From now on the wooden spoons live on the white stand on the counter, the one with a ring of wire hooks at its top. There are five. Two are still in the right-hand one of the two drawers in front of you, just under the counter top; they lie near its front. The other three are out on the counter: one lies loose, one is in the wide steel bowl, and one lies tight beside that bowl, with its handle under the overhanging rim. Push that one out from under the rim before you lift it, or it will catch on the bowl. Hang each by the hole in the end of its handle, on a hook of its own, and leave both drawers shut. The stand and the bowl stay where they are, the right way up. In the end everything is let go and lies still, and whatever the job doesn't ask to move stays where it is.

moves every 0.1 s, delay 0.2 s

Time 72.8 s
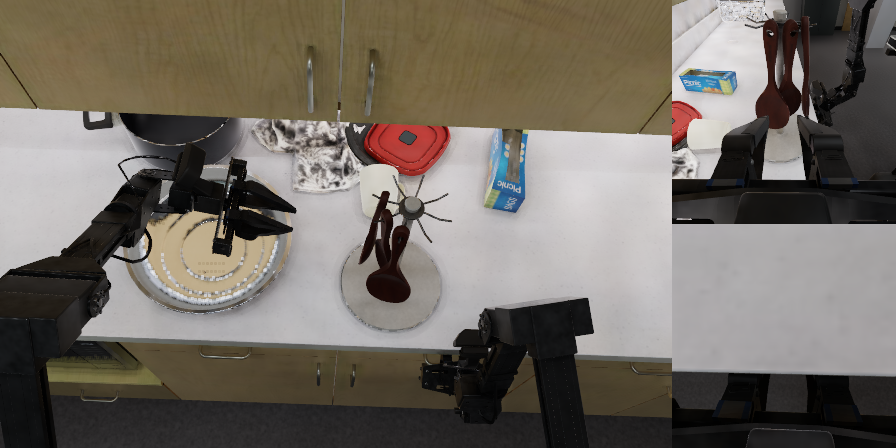C562 R563786326502579561600500497028 L487697355598520492492498400029

R499502502
R500501501
R499501502
hold
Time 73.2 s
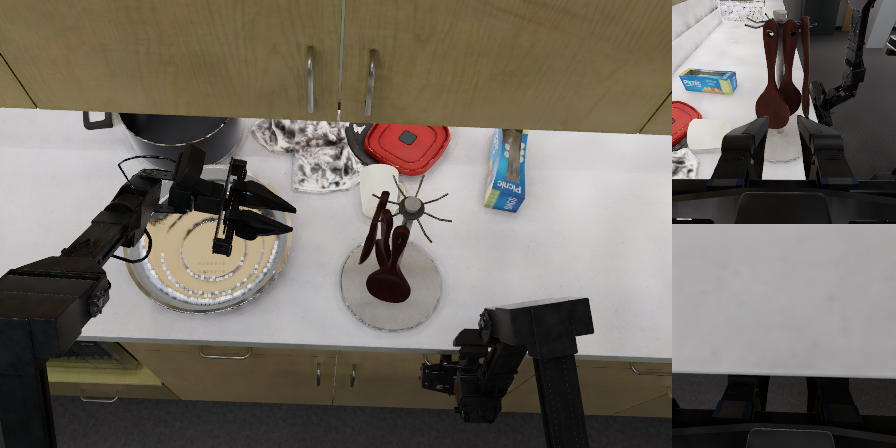C562 R563786326502580560600499498029 L487697355598520492492498400029

hold
hold
hold
hold
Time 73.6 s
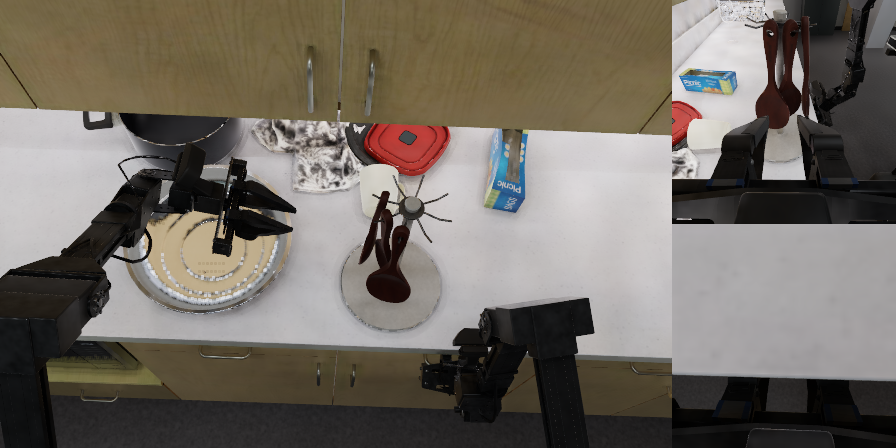C562 R563787326502580560600499498029 L487697355598520492492498400029

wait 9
R501501497497500500500
R500501494494500500500
R500501491491500500500
R500502488490500500500
R500501485488499500500
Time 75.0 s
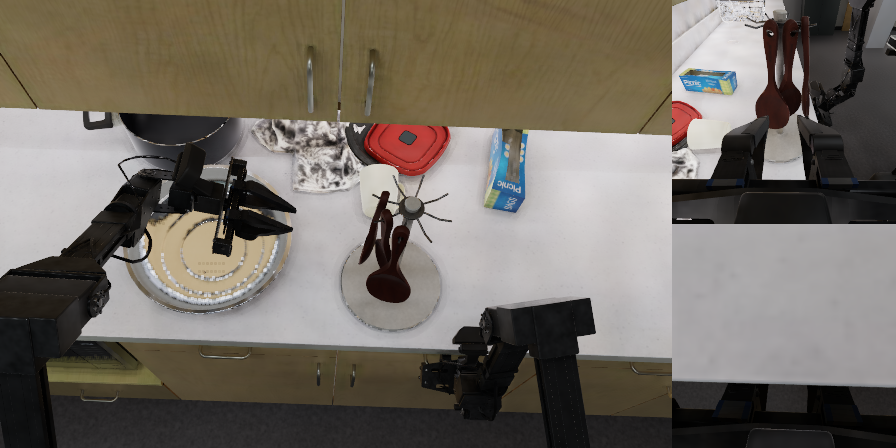C562 R563787325502582557600500498029 L487697355598520492492498400029

R500501481487499500500
R500501477488500500500
R501501472489500499500
R501500466491499499500
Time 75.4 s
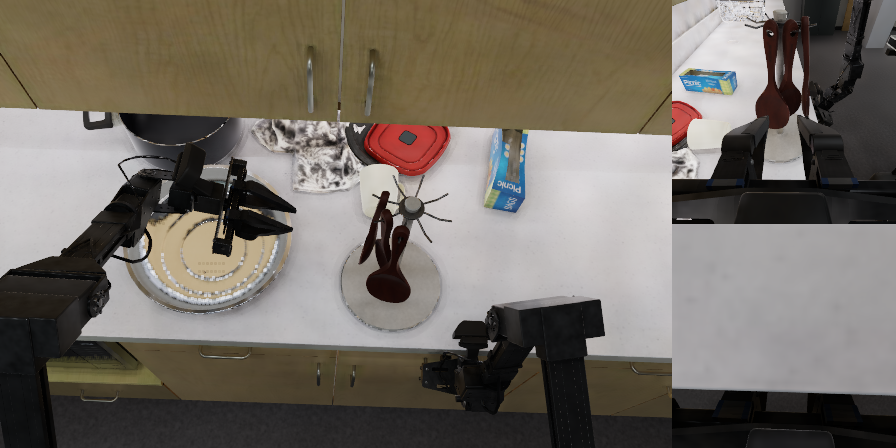C562 R563788322501588547600500497029 L487697355598520492492498400029

R501500460493499499500
R501499453495499500500
R501499450496499500500
R500499450497499499500
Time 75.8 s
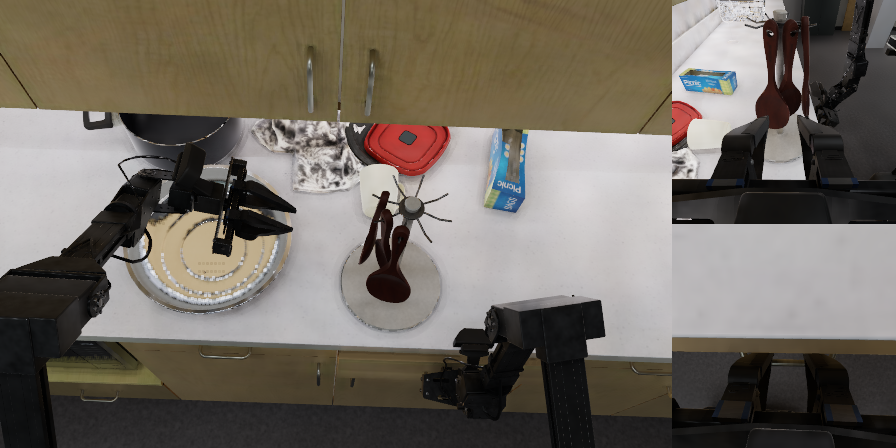C562 R563788314501591541600500497029 L487697355598520492492498400029

R500500452496498499500
R500499458497498499500
R501500469497498499500
R501500474497498499500
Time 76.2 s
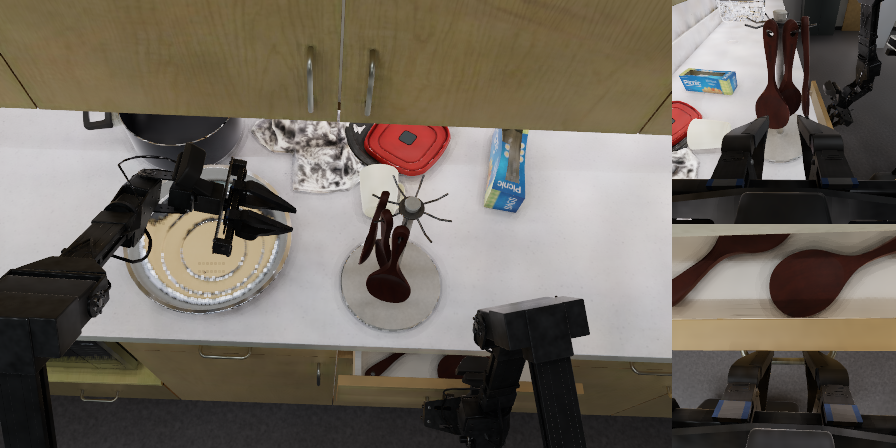C562 R562787302501591540600501496029 L487697355598520492492498400029

R501499476497498499500
R501498476497498499500
R501498476497499499500
R501499477497499499500
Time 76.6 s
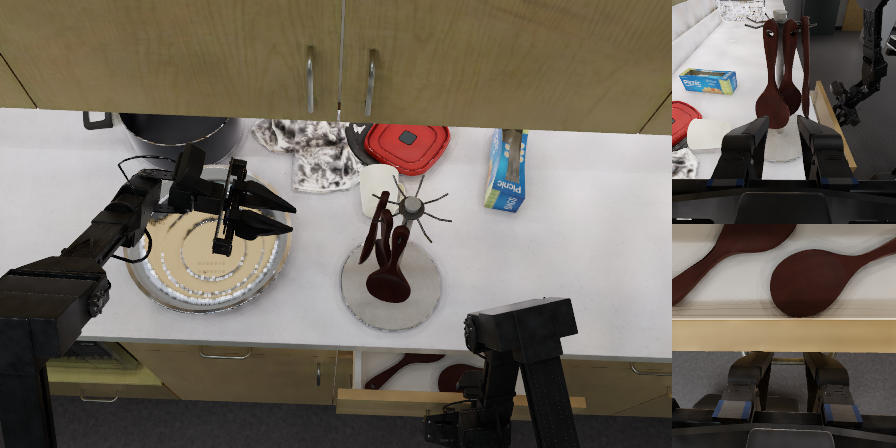C562 R562787296501591540600501496029 L487697355598520492492498400029

R502499477497498499500
R501500478497498499500
R501499478497498499500
R501499481497498498500
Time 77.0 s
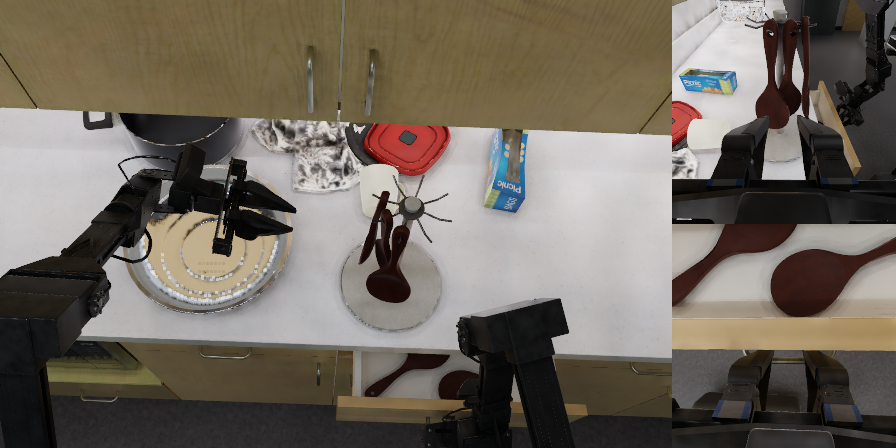C562 R562787293501591541600501496029 L487697355598520492492498400029

R501499483497498498500
R501499486497498499500
R502499487497499499500
R502499487497498499500
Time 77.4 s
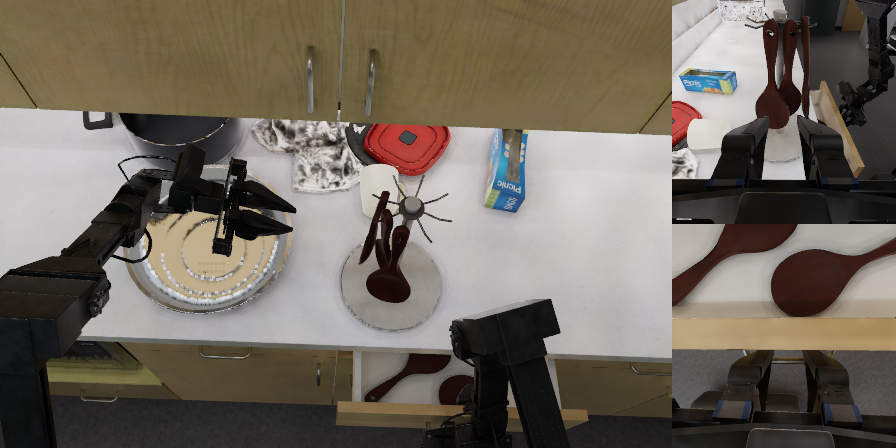C562 R562787291501591541600500496029 L487697355598520492492498400029

R502499488497499499500
R501499490497499499500
R502500492
R502500495
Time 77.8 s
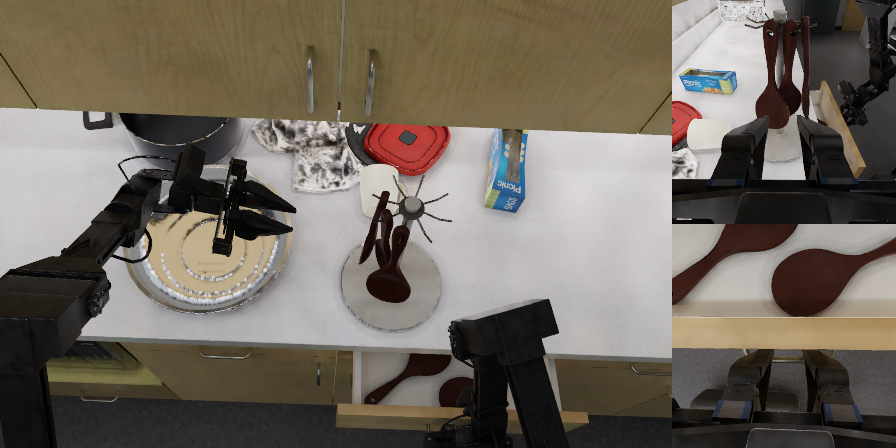C562 R562787289501592540600500497029 L487697355598520492492498400029

hold
hold
hold
hold
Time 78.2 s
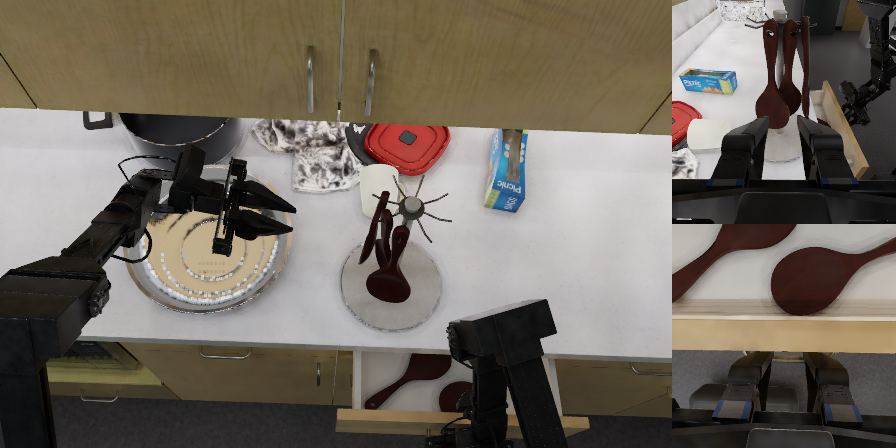C562 R562787288501593538600500497029 L487697355598520492492498400029

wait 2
R500477498499500500500
R500453494497500500500
R499437494496500500500
R497432499497499501500
R492445517497499501500
R487459535497500501500
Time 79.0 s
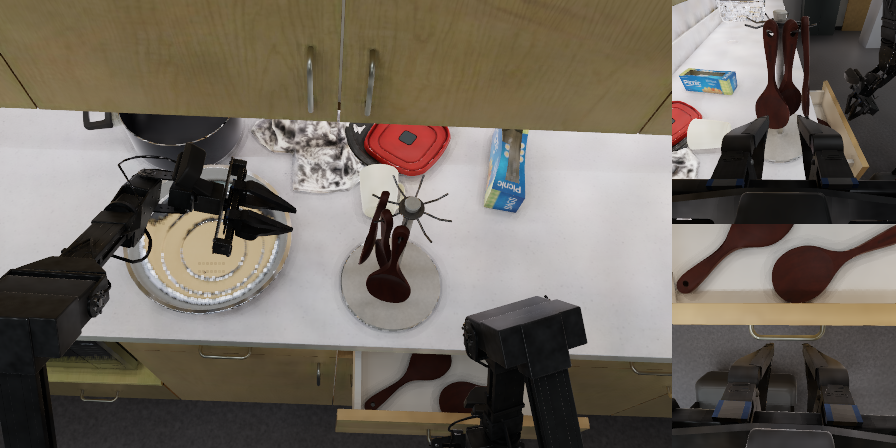C562 R562772284502595532600499497029 L487697355598520492492498400029

R484478545498501501500
R482491551499501501500
R483498553
R486512543501501502500
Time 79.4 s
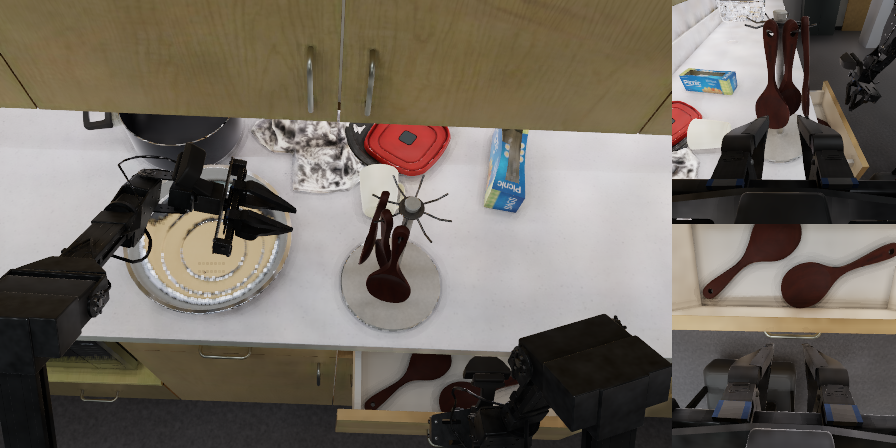C562 R560760290502597525600499499029 L487697355598520492492498400029

R490526531501501502500
R495523519
R496521511501500501500
R496521505
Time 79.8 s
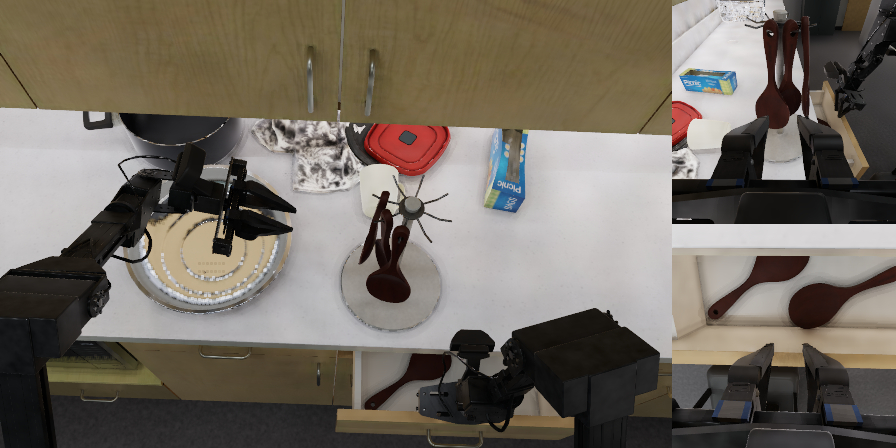C562 R557766299501598521600499498029 L487697355598520492492498400029

R496515493502500501500
R497508481500500501500
R497503471
R497502463497499500500
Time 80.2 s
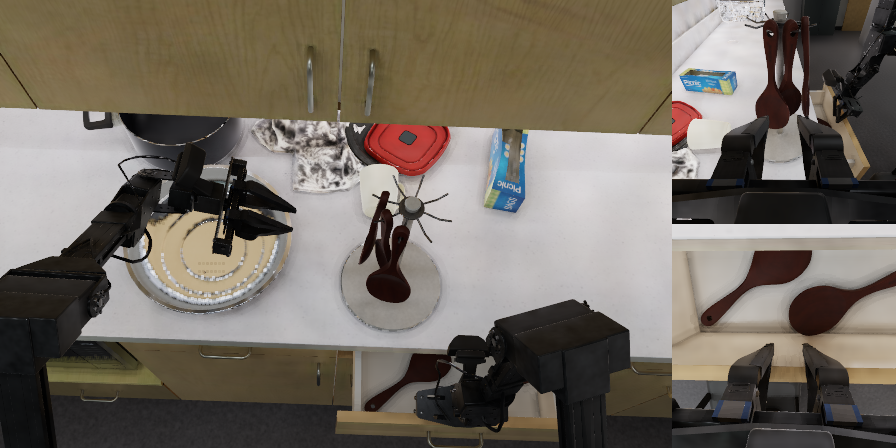C562 R557772298501597522600500497029 L487697355598520492492498400029

R497501461497499500500
R497501461497498500500
R497501463
R498501463498499500500
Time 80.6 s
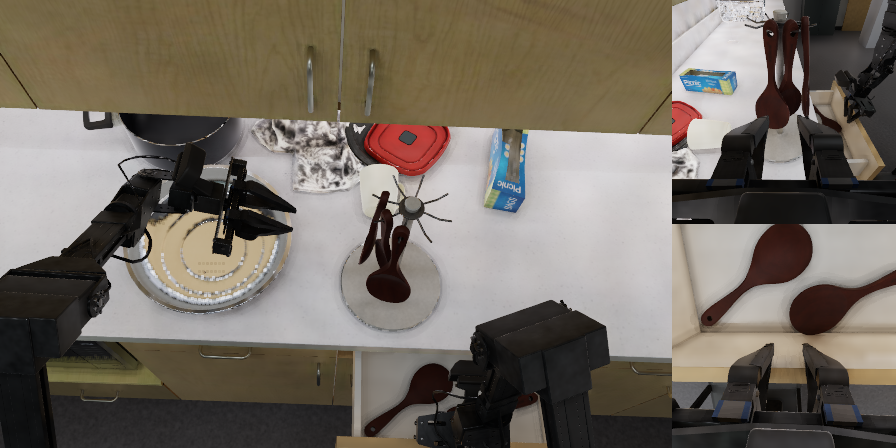C562 R556772286501598520600500496029 L487697355598520492492498400029

R498501476
R498497497499498500508
R498493514500499500508
R498491523501500501505
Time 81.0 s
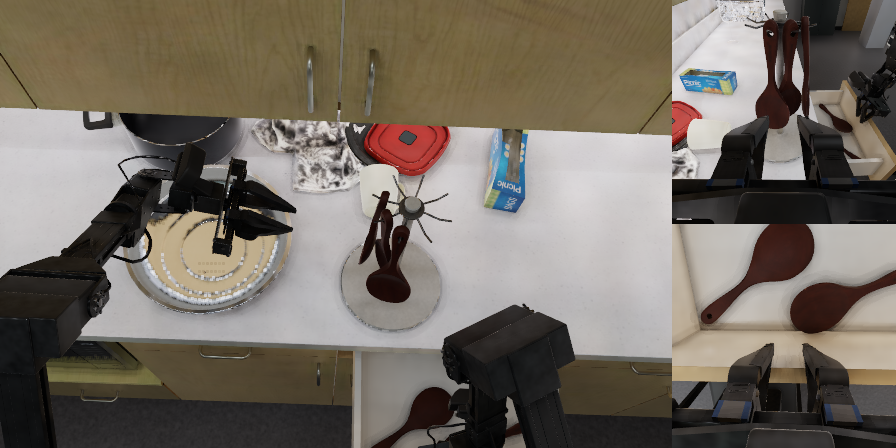C562 R556772276501599517600499497030 L487697355598520492492498400029

R496493523503501501500
R494494524504501502509
R493494524504500502509
R493494525504500502505
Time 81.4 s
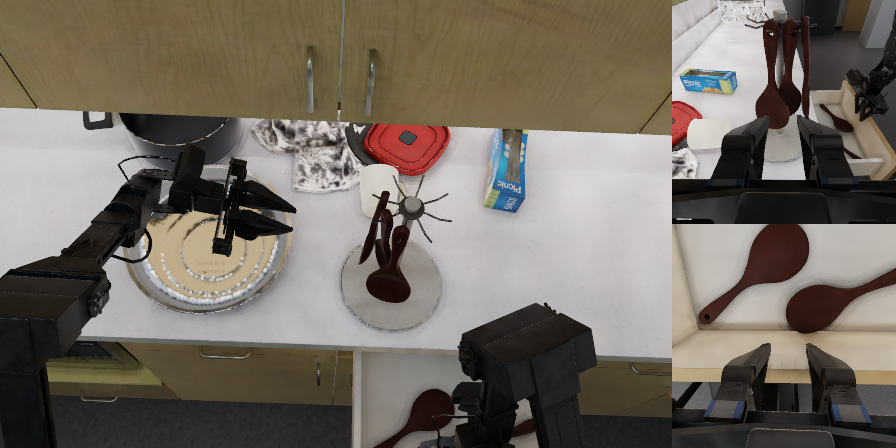C562 R557770277502599514600498497038 L487697355598520492492498400029

R494494524504500501500
R493494524504500501500
R493494524504500502500
R494494524504500502500
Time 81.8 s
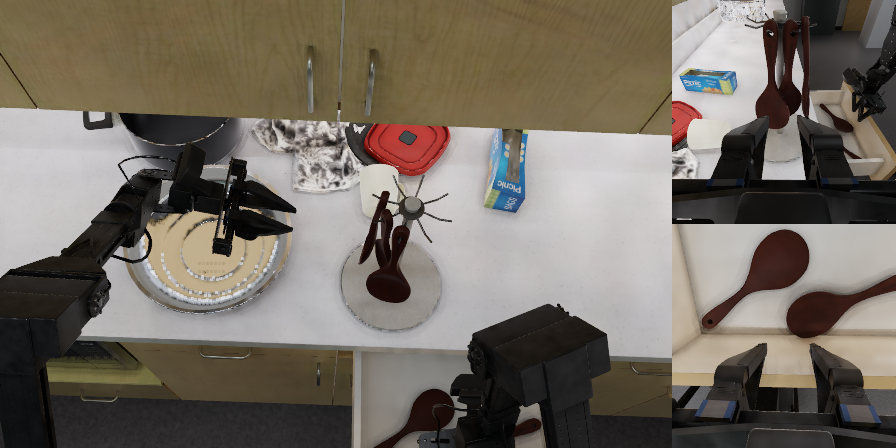C562 R557769280502599514600498498044 L487697355598520492492498400029

R494495523505500502500
R494496520505500502500
R494497518504500502500
R494497518505500502500
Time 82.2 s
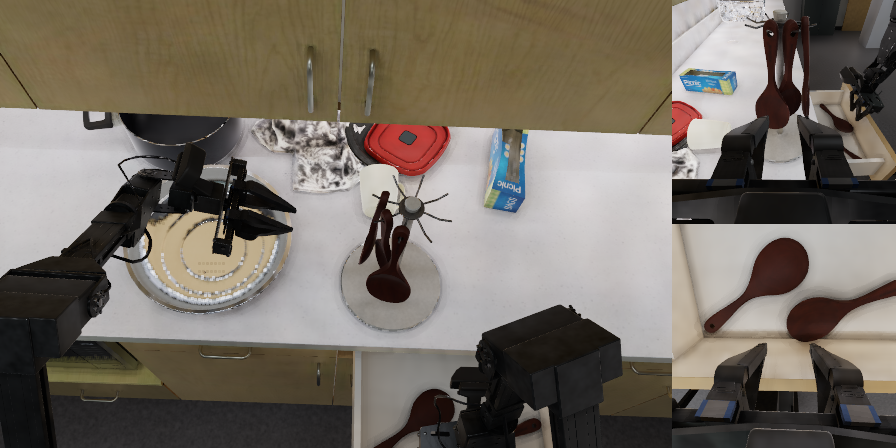C562 R557768282502599513600498498044 L487697355598520492492498400029

R494497517504500502500
R493497517505500502500
R495498512503500501500
R497499508
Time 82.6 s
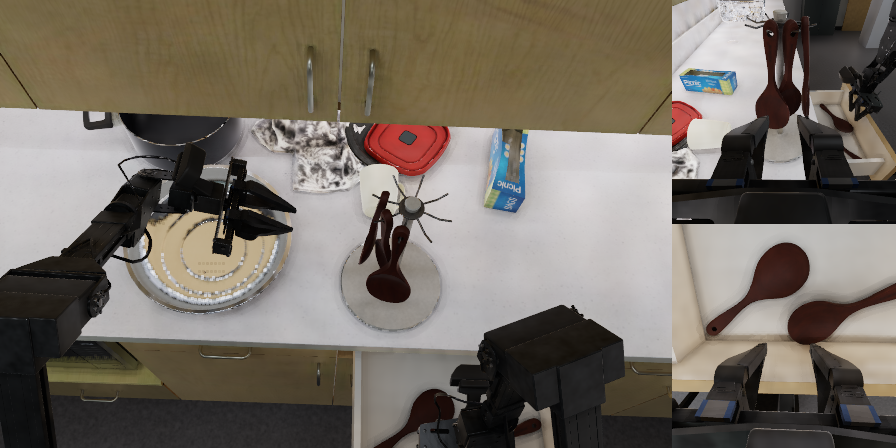C562 R556768284501599515600499498044 L487697355598520492492498400029

R498499504
R499500502
hold
hold
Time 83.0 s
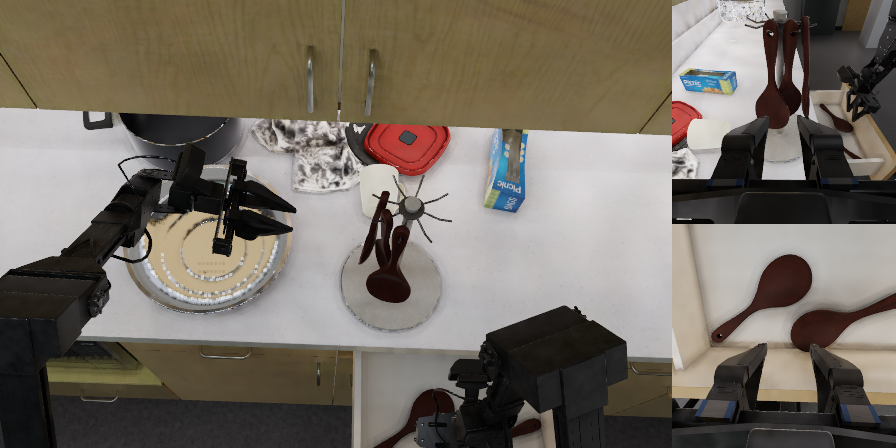C562 R556768286501599517600500498044 L487697355598520492492498400029

hold
R502501500500501499500
R503501500500502499500
R510503502499508498500
R517506504499512496500
R525509505498519494505
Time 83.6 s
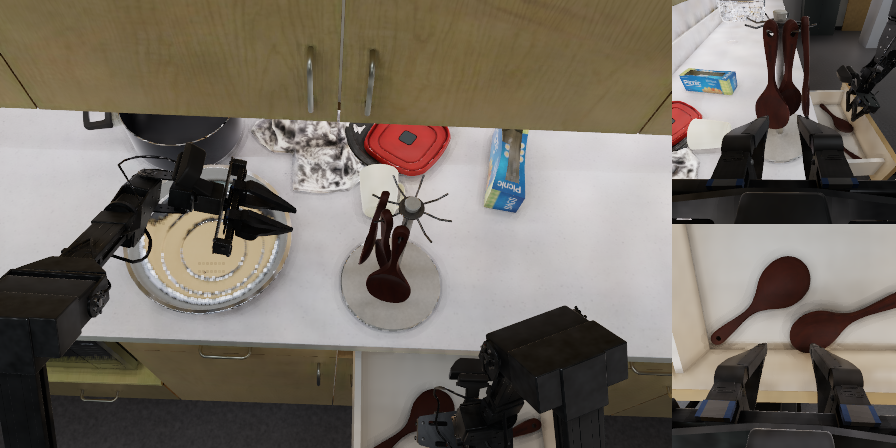C562 R556768287502598517600499496044 L487697355598520492492498400029

R530511504496523494505
R531512504496526495506
R532513504496527496500
R530512503497528497510
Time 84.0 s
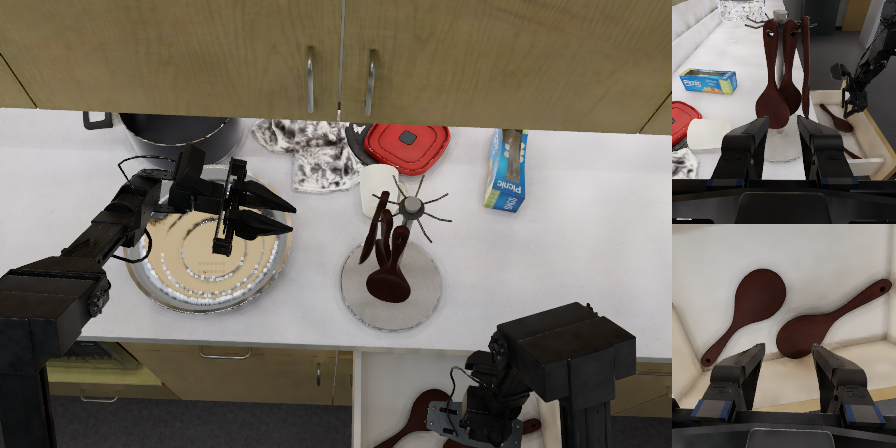C562 R564769290511598515597493475049 L487697355598520492492498400029

R529512503497528497508
R528512503497527498505
R527512502497527500500
R525512501498527501500
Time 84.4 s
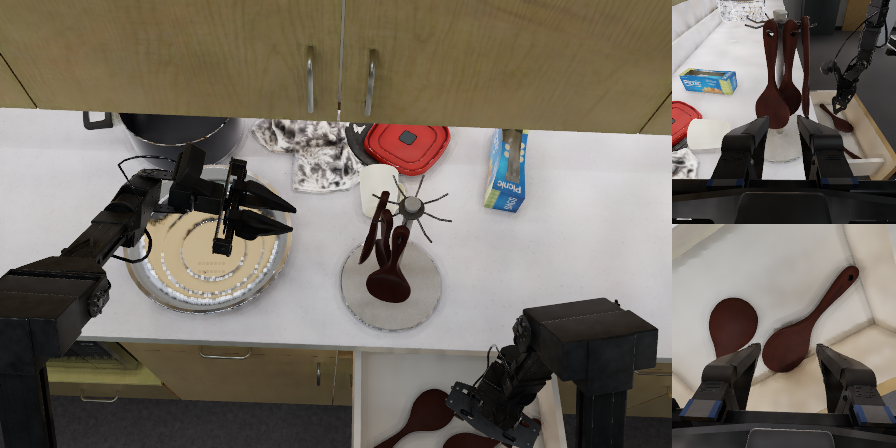C562 R574773292518598508584489446059 L487697355598520492492498400029

R522512499498527501500
R516513497497524502500
R511514496497522502500
R507514495497520502500
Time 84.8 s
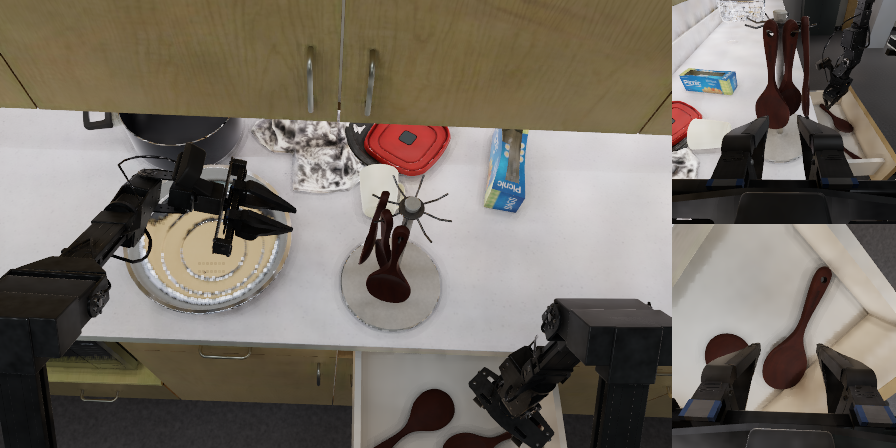C562 R582776294518598501563489423059 L487697355598520492492498400029

R505513494498518502500
R502511493498514502500
R502510493498511502500
R500508494498508502500
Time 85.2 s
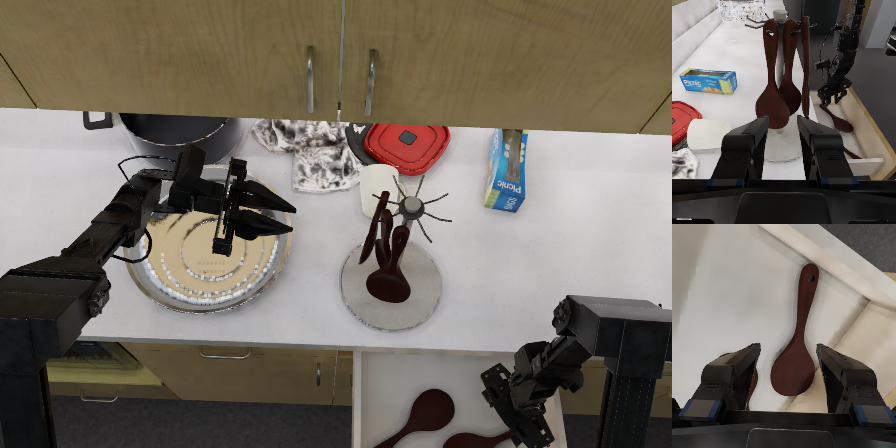C562 R584779294515599495545489412059 L487697355598520492492498400029

R500507494498506501500
R500505495498503501500
R500504495
R501503496
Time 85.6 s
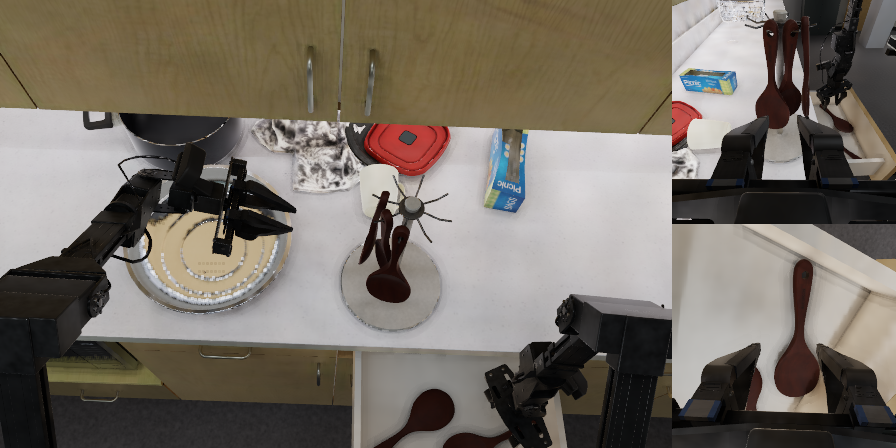C562 R585781293513599493538489408059 L487697355598520492492498400029

R501503495
R500503496
R500502496
R500502497
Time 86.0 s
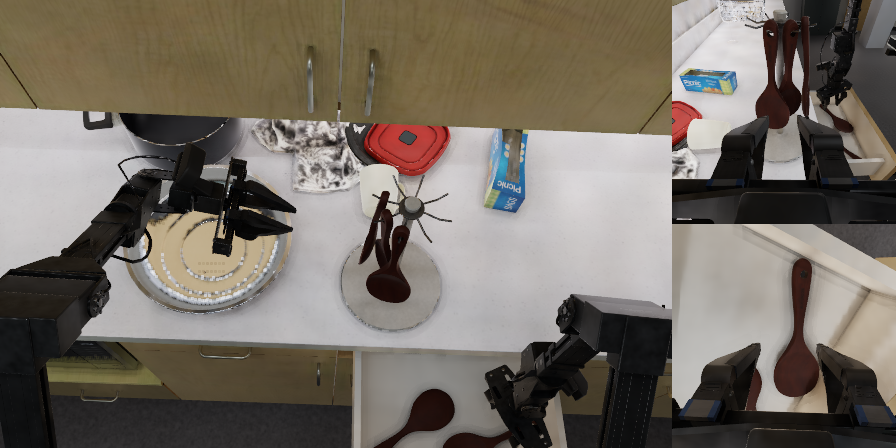C562 R585782293512599493537488408059 L487697355598520492492498400029

hold
hold
hold
hold
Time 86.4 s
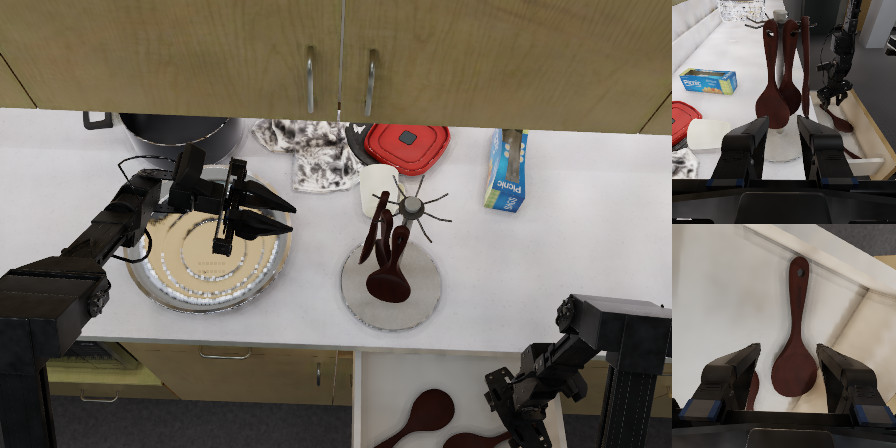C562 R585782292512599492537488408059 L487697355598520492492498400029

hold
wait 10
R500504500
R500507501500498500500
R501514499500495500495
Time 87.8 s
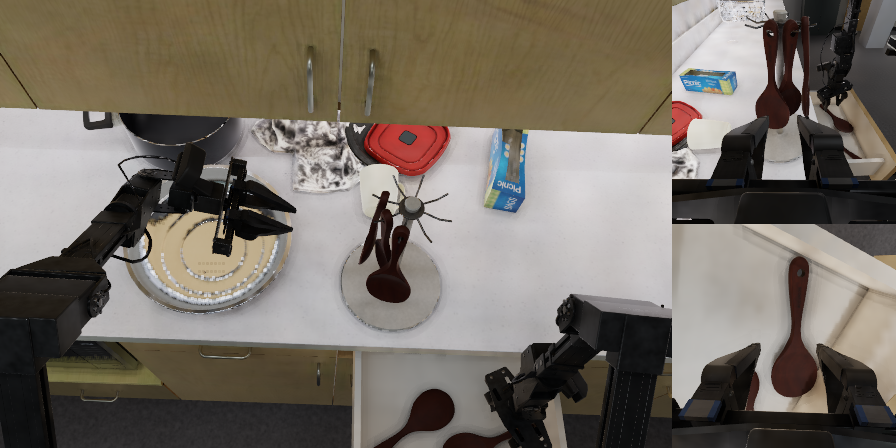C562 R585782292512599492537488408059 L487697355598520492492498400029

R502517498500493499495
R502513499500494499500
R502512499500494500500
R502511499500495500500
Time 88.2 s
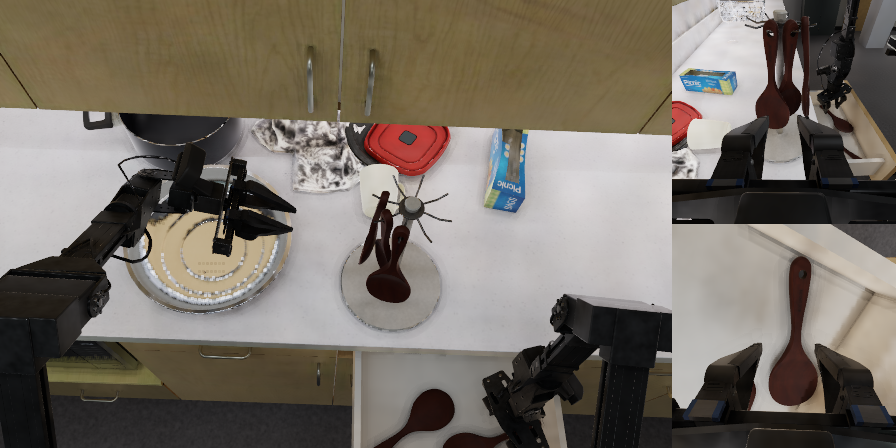C562 R585787291513599492540488409055 L487697355598520492492498400029

R501511499499495500500
R501510499499497500500
R501509501
R501508501
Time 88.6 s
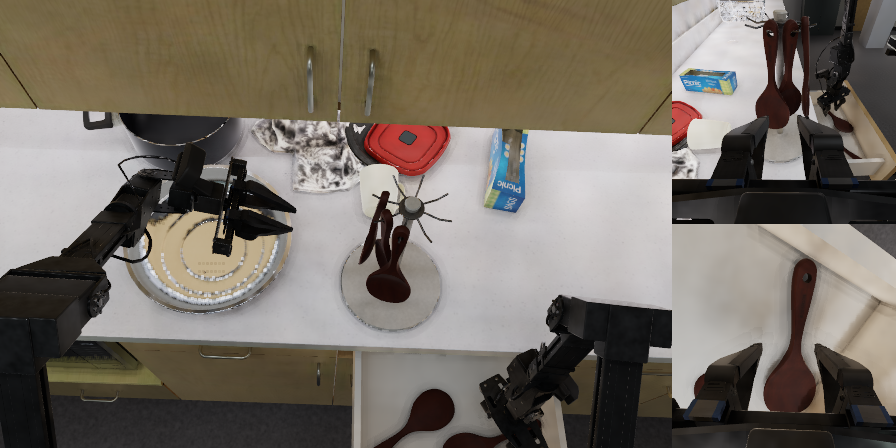C562 R585791291513599492544487411055 L487697355598520492492498400029

R502507501
R501508500
R501505500
R501502500
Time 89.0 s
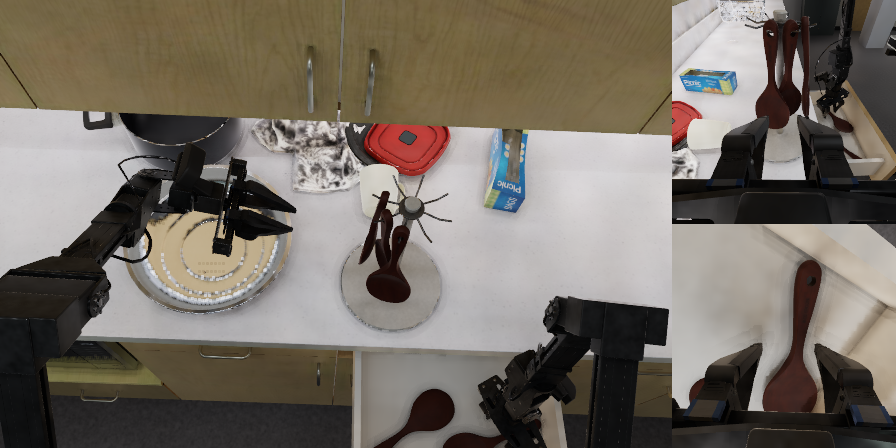C562 R586794291513599492545487412055 L487697355598520492492498400029

hold
hold
hold
R501499500
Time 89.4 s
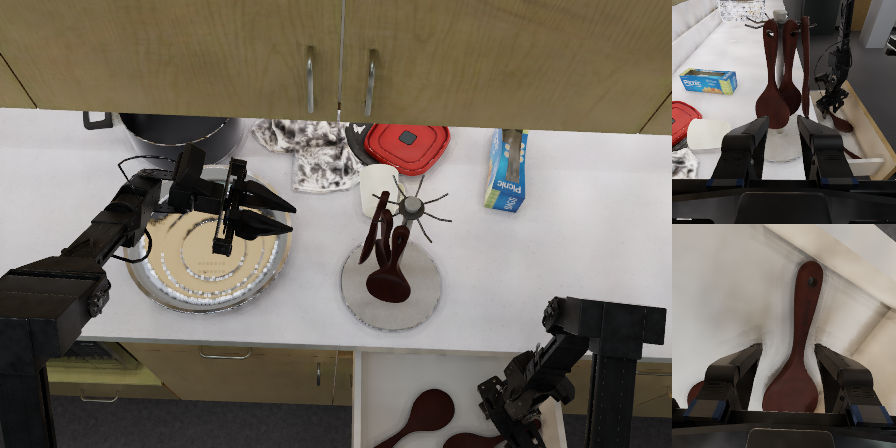C562 R586794291513599492545487412055 L487697355598520492492498400029

hold
R500499500500500499486
R500500500500499500486
R500500500500499500481
R500500500500499500488
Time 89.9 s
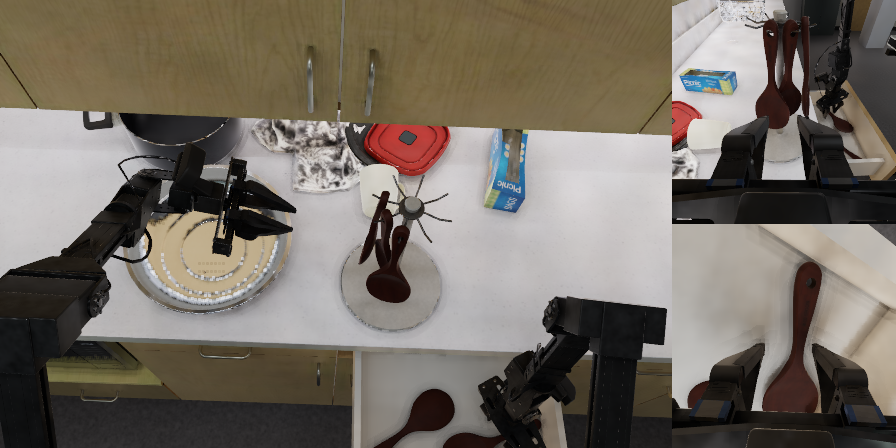C562 R586794291514599492544487411046 L487697355598520492492498400029

R500501500500500500483
R500501500500500500488
R500501500500500500473
R500501500500500500479
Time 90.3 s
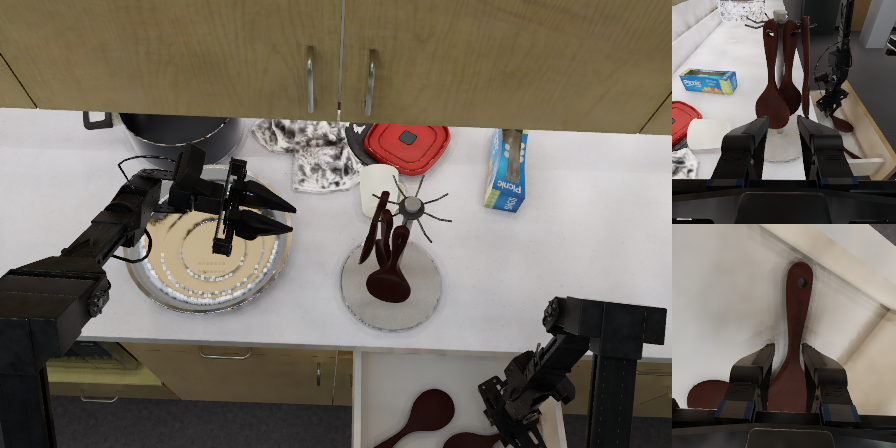C562 R586794291514599492545487412024 L487697355598520492492498400029

R500501500500500500489
R500501500500500500489
R500501500500500500489
hold
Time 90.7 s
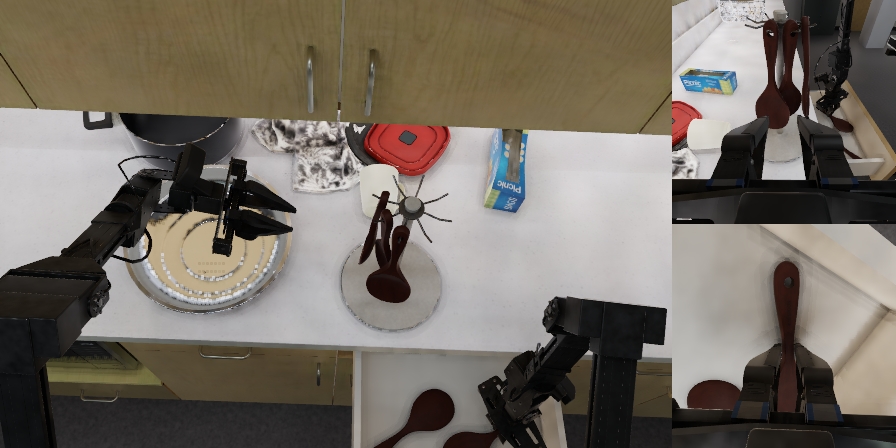C562 R586794291514599492545487412011 L487697355598520492492498400029

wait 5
R500497501
R499494501
R498476503502498500490
R497458506505496499490
R495438508508494499490
R493426510511493498490
R488422511513487497490
